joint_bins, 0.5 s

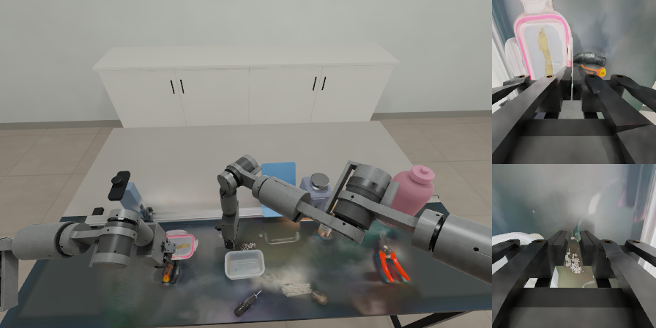R joints 164 -115 -123 -10 31 78 -35, 502 49 28, 1 0 -100, 99 -13 1, 18. L joints 57 73 -25 -112 -29 100 -2, 424 258 74, 17 1 -99, -98 -5 -17, 2. Torso joints 71. Base. Camera 107 1 839, 70 0 -71, -1 -100 0

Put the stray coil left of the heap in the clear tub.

129 128 125 126 132 130 129 67 126 128 126 124 125 134 128 0 121 128 128 128
